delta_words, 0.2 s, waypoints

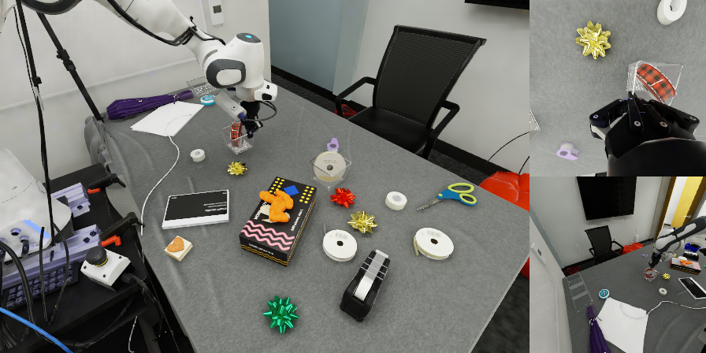R -84 542 817, -8 99 10, -58 -12 80, 4. Camera 611, -4 68 73, 100 5 0

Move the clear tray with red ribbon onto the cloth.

R tipaway 0 open 40
